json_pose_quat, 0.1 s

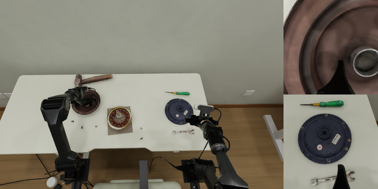R 245 -332 212, 62 -5 -78, -9 -100 -1, 57. L 407 351 21, 18 2 -98, 9 -100 0, 55. Camera -100 -20 1048, 50 -1 -87, 1 -100 1
{"right": {"position": [0.245, -0.332, 0.212], "rotation": [0.012, 0.942, -0.045, 0.331], "gripper": 0.057}, "left": {"position": [0.407, 0.351, 0.021], "rotation": [0.005, -0.995, -0.046, -0.092], "gripper": 0.055}}

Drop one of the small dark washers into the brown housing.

{"right": {"position": [0.244, -0.332, 0.212], "gripper": 0.058}, "left": {"position": [0.398, 0.345, 0.073], "rotation": [0.004, -0.995, -0.045, -0.087]}}
